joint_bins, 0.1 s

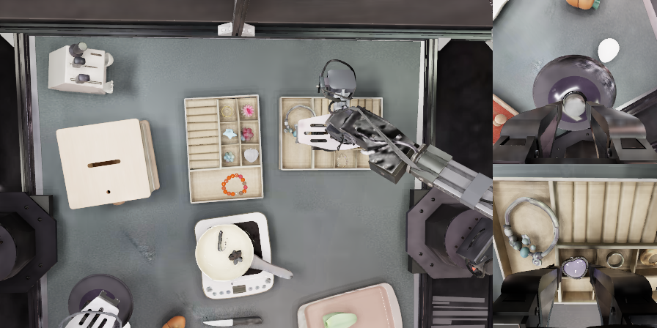R joints -37 13 24 3 56 52, 197 -185 36, -8 -2 -100, 0 -100 2, 29. L joints -27 -19 40 0 68 6, -108 255 147, 0 1 -100, -82 57 1, 25. Camera 211 39 868, -7 -7 -99, -1 -100 7

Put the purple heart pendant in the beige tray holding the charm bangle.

128 127 129 128 127 128 194 128 128 128 128 128 128 0
